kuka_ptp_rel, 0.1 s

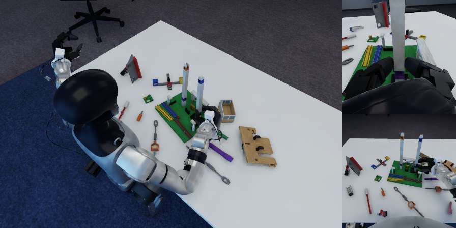R joints -25 -37 18 -2 33 37 -9, 368 -91 79, 20 95 -23, 98 -21 -2, 16, tips -12 74 127, -12 97 125, -49 43 59. L joints 5 34 63 -22 -8 32 2, 202 440 254, 99 -11 1, 8 82 56, 21, tips 7 67 126, 8 96 132, 46 40 57. Camera -106 -358 794, 43 39 -81, 67 -74 0

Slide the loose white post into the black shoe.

R: PTP_REL {A1 -0.34, A2 0.55, A3 0.27, A4 -0.04, A5 -0.07, A6 0.36, A7 -0.54}
R: GRIP(0.0)
L: GRIP(27.3)
